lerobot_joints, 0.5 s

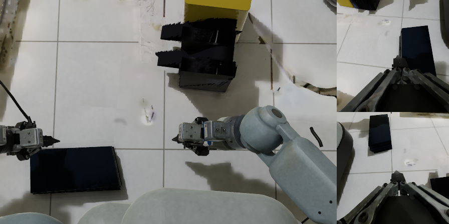R joints -61 59 -15 95 -17 -17 -51, 248 30 101, -3 62 -78, 100 6 1, 0. L joints 91 -31 -20 -83 -6 -18 51, 223 328 102, 12 -61 -78, -98 -18 -1, 0. Camera 99 36 1434, 16 1 -99, 7 -100 0
{"right_j1.pos": -60.9, "right_j2.pos": 59.0, "right_j3.pos": -15.4, "right_j4.pos": 95.4, "right_j5.pos": -17.4, "right_j6.pos": -17.2, "right_j7.pos": -51.4, "right_grip.pos": 0, "left_j1.pos": 91.0, "left_j2.pos": -31.4, "left_j3.pos": -20.2, "left_j4.pos": -83.1, "left_j5.pos": -5.5, "left_j6.pos": -18.1, "left_j7.pos": 50.9, "left_grip.pos": 0}

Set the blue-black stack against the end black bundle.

{"right_j1.pos": -57.2, "right_j2.pos": 65.2, "right_j3.pos": -22.6, "right_j4.pos": 94.2, "right_j5.pos": -23.3, "right_j6.pos": -21.2, "right_j7.pos": -54.2, "right_grip.pos": 0, "left_j1.pos": 98.5, "left_j2.pos": -27.5, "left_j3.pos": -23.7, "left_j4.pos": -79.1, "left_j5.pos": -6.6, "left_j6.pos": -25.9, "left_j7.pos": 49.4, "left_grip.pos": 0}
